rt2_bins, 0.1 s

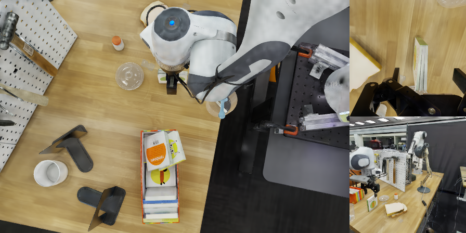R 515 51 114, -1 1 -100, -16 99 1, 88. Camera 455 297 1063, 3 -13 -99, -98 -21 0

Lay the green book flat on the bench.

0 128 128 128 128 128 128 0
